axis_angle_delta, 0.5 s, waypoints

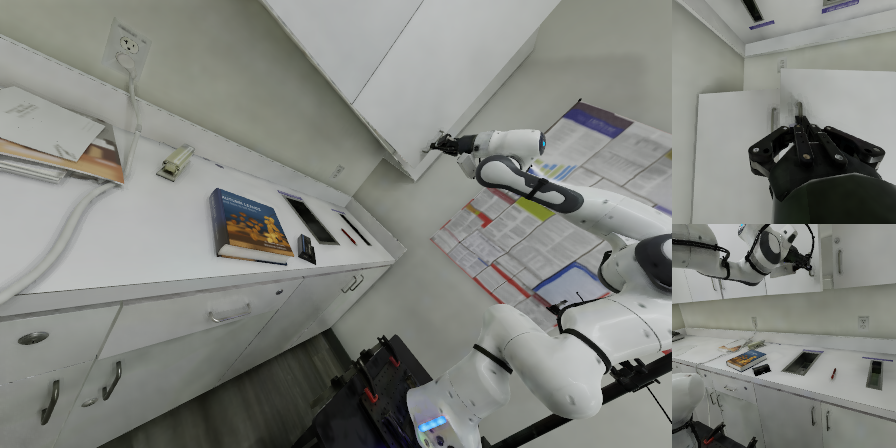R 620 -249 590, 87 -30 -39, 32 95 -1, 9. Camera 241 692 357, 46 -84 -29, -60 -53 60

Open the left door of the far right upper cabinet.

position: -13.0 9.4 -0.1; rotation: 0.01 -0.08 -1.00 12.1; gripper: 0.0
